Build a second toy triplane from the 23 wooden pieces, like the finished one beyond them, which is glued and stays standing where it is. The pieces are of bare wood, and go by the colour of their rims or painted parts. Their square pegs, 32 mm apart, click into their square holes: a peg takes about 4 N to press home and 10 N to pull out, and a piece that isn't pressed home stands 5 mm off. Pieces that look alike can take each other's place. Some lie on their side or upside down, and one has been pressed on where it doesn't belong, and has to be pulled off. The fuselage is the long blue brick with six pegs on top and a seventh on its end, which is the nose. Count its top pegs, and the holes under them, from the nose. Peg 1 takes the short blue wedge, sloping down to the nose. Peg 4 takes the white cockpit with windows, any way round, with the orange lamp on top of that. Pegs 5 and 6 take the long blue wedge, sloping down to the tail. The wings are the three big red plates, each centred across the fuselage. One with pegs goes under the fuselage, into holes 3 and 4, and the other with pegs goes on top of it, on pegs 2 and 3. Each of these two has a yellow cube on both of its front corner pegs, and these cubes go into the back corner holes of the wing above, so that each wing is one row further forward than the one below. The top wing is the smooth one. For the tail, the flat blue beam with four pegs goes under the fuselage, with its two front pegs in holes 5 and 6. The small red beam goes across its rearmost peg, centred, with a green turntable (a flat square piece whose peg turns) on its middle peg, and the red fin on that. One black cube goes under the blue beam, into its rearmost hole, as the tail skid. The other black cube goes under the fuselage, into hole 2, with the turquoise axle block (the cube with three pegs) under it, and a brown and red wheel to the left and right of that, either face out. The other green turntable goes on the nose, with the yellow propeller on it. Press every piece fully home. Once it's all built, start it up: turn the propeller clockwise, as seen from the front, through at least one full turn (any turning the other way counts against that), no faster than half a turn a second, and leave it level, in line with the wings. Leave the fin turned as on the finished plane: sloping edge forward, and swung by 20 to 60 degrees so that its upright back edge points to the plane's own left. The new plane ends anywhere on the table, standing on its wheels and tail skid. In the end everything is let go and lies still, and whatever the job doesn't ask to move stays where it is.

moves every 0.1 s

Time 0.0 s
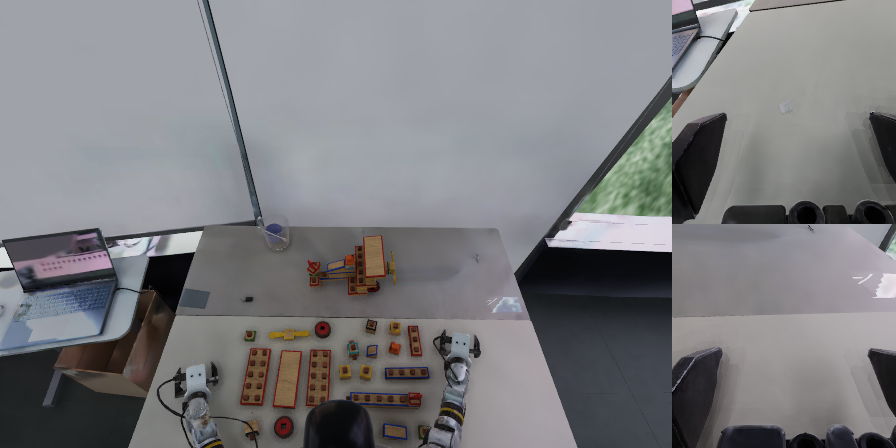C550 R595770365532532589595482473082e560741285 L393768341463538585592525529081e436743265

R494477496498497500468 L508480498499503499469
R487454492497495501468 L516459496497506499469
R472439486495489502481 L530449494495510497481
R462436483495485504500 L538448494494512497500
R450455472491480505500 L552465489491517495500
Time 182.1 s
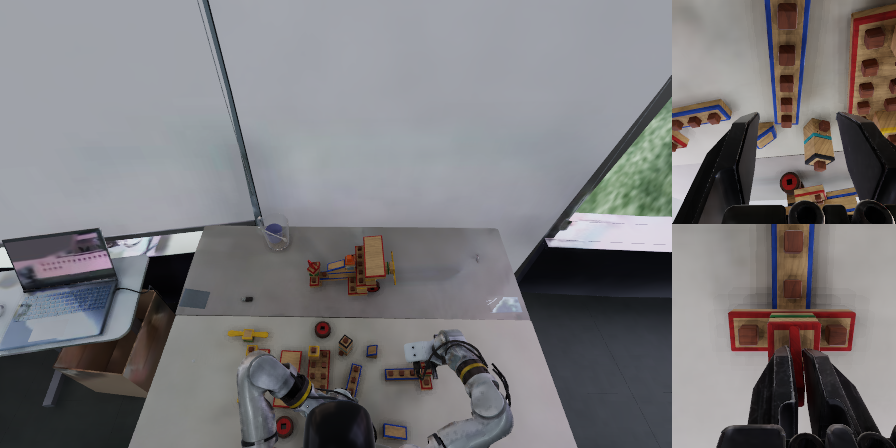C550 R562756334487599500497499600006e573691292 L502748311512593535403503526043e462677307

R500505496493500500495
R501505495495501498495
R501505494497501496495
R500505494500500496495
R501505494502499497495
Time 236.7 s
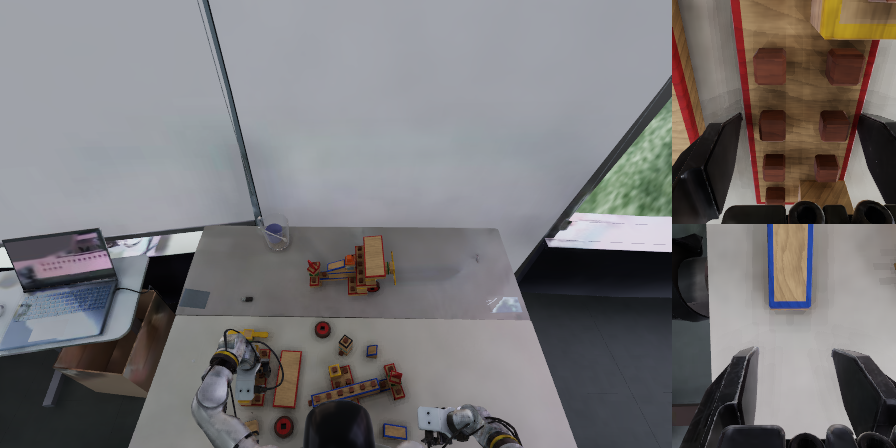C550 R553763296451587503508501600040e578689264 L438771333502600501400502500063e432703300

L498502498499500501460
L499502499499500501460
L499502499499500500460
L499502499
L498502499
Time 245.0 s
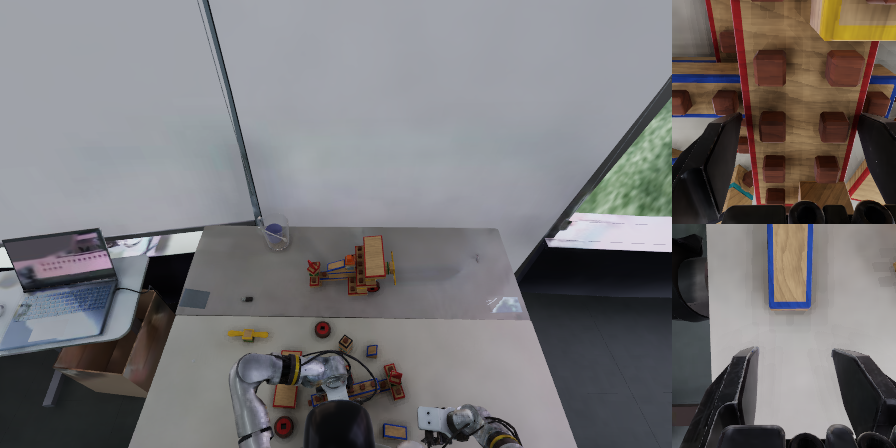C550 R553763296451587503508501600040e578689264 L496756318501600501403501475063e453693311

L500496500
L500496500
L500497501
L500498501
L501499501
L501500501
hold
L501501501
L500501500
hold
L500502499
hold
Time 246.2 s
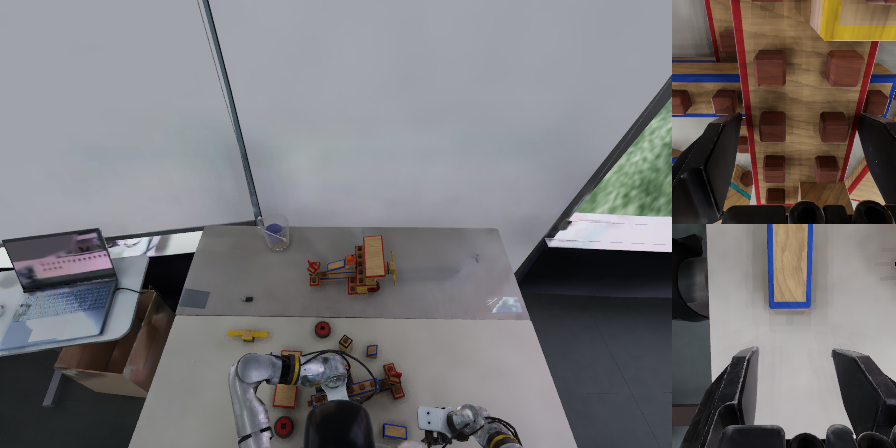C550 R553763296451587503508501600040e578689264 L496756317501600500403501474063e453693311

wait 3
L500500500
L500499500
L500497500
L500496500
L500497500
L500497501
L500498501
L500499501
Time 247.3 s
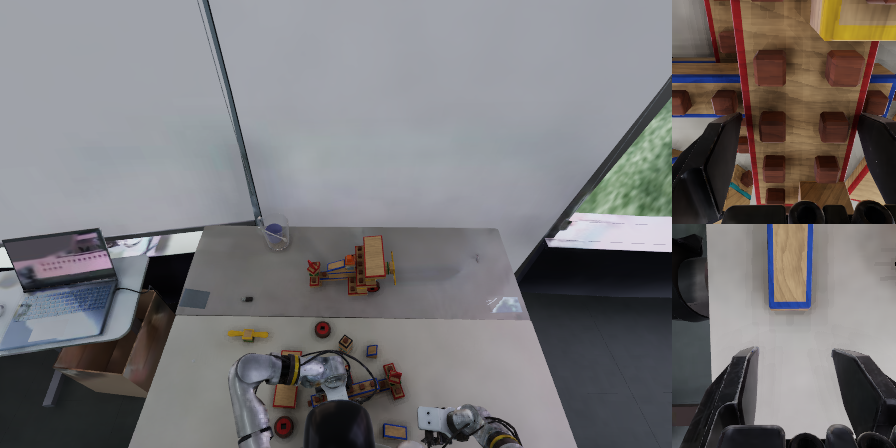C550 R553763296451587503508501600040e578689264 L496756317501600501403501474063e453693311

L500500501
hold
L500501500
hold
hold
L500501499
L499501499
L499501500
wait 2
L500500500
L500499500
L500498500
L500496500
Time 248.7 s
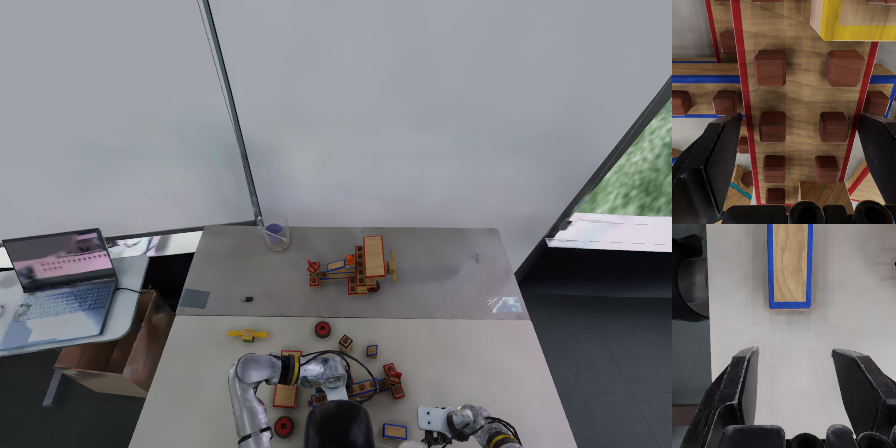C550 R553763296451587503508501600040e578689264 L496756317501600501403502474063e452693311

L500497500
L500497501
L501497501
L501497501
L501498501
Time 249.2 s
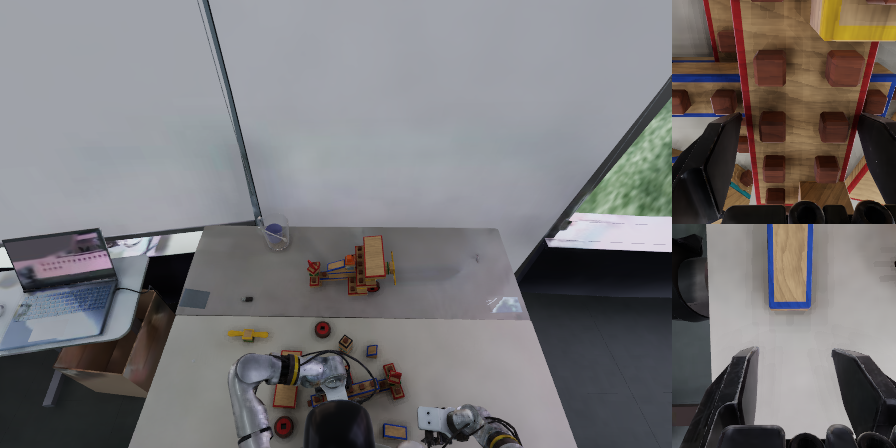C550 R553763296451587503508501600040e578689264 L496756317501600501403501475063e452693311

L501499501
L501500500
L502501500
hold
L501501499
L500501499
L500502499
L500502499
L500502499
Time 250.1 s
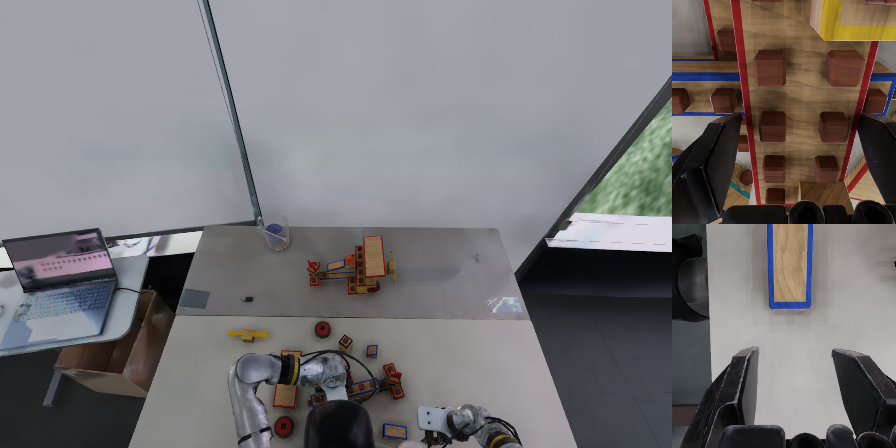C550 R553763296451587503508501600040e578689264 L496756318501600501403501474063e452693311

L500501499
L499501499
L499501499
hold
hold
hold
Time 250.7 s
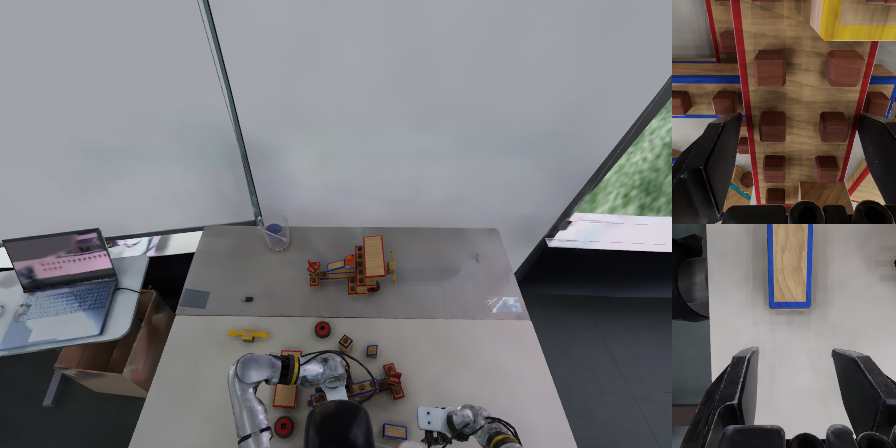C550 R553763296451587503508501600040e578689264 L496756317502600501403502474063e452693311

hold
L498505498499500502490
L496510495497500502490
L494514494496500502490
L494515492496500502490
L494515492496500503490
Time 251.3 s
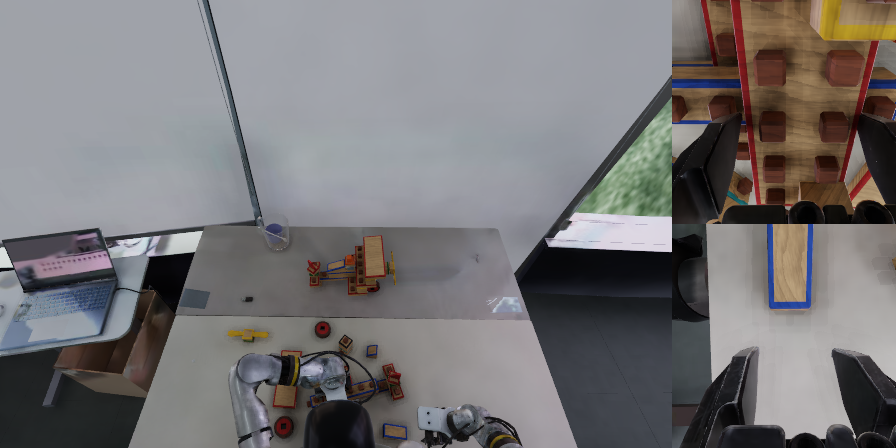C550 R553763296451587503508501600040e578689264 L495759317501600500403501474063e452694312

L495512493496500503490
L495508494496500502490
L495508493496500502490
L495508493496500502490
L499501498499500500490
L503493503502500498490
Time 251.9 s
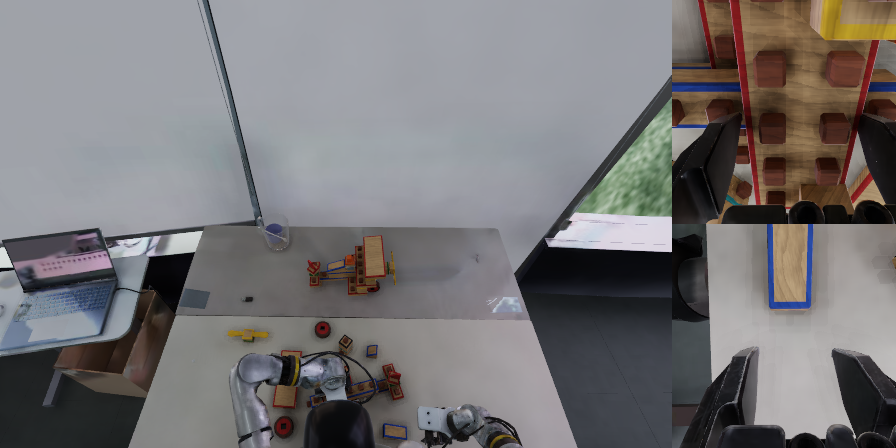C550 R553763296451587503508501600040e578689264 L495759317501600499403501474063e453695312

L503494502
L502496502
L503496502
L503496502
L504496502
L504496502
L503497502
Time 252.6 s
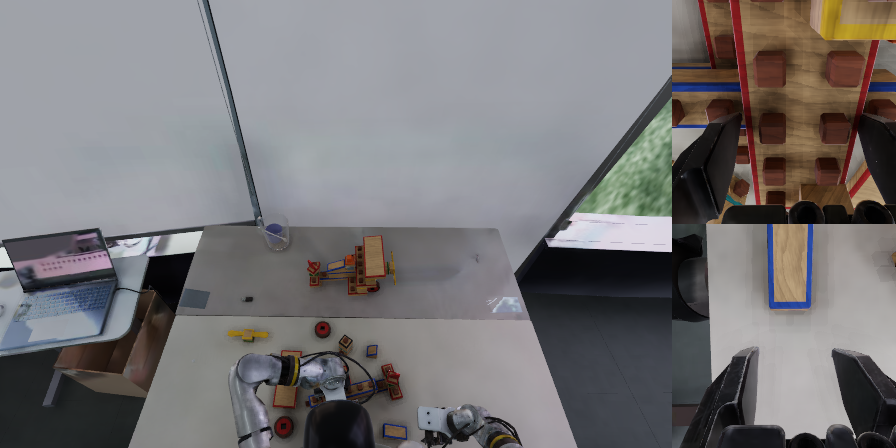C550 R553763296451587503508501600040e578689264 L495759317500600500403500474063e452694312

L503497501
L503498501
L502499501
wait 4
L500501500
L500502500
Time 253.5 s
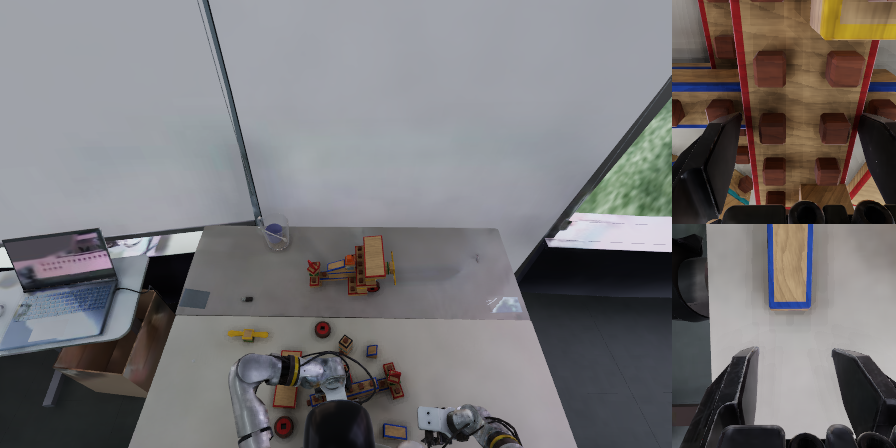C550 R553763296451587503508501600040e578689264 L496758317501600501403502475063e452694312

L499502500500500500514
L499502500500500500506
L498502500
L498502499
L498502499
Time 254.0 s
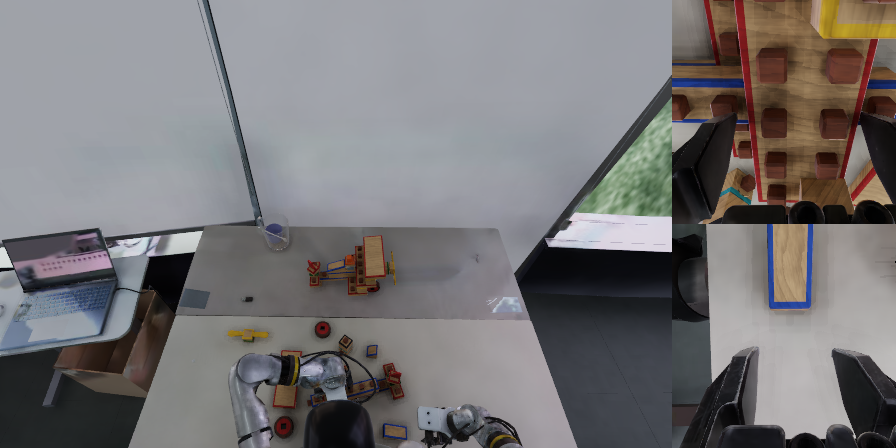C550 R553763296451587503508501600040e578689264 L496758318503600501403503474069e452694311

L498502499
L498502499
L498490498
L498479498500502501500
L495470494502512499500
L493470489504523497500
L490476485506530496500
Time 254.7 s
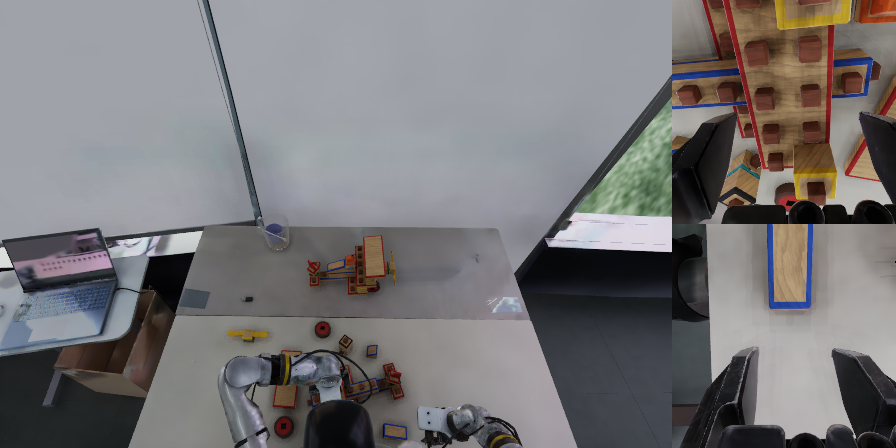C550 R553763296451587503508501600040e578689264 L493749316504600505401505489069e448689308

L491483485507534496500
L490490485507535496473
L490494486507535495473
L490497486508535495485
L489500486508535496500
